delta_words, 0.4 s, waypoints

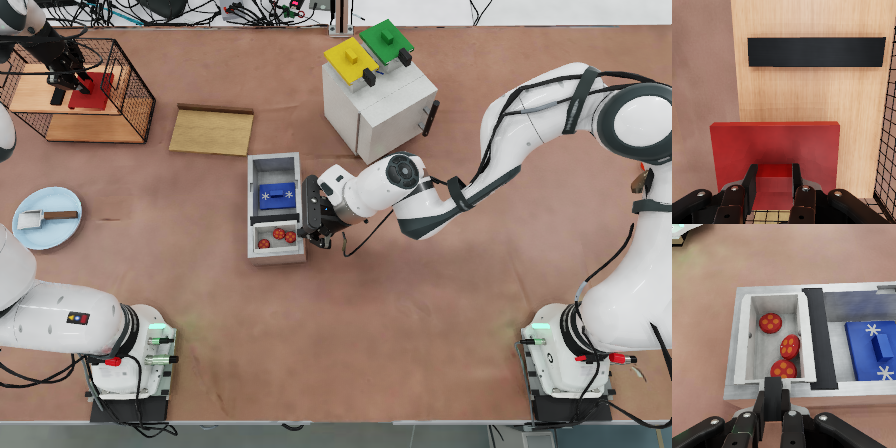R -75 943 325, -57 82 -4, -7 0 100, 17. L -635 829 680, 10 99 -2, 4 2 100, 32. Camera 1044, 0 94 34, 100 0 0

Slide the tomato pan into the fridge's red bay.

R up 20 near 1 tipaway 0 close 16 L left 6 up 7 near 84 tipaway 1 tipright 1 close 32
